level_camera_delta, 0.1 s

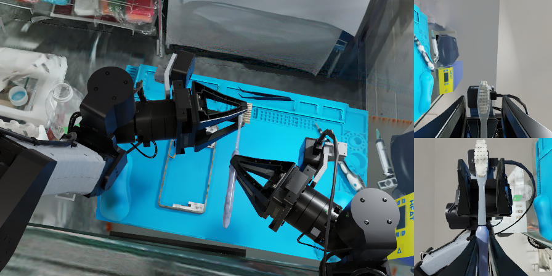R 103 671 315, -81 1 58, 0 100 -1, 13. L 98 672 396, 99 -1 13, -2 -100 2, 39. Camera 852, 8 88 47, 100 -9 0

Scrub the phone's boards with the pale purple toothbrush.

R500500500500500500487 L500501501500501500479
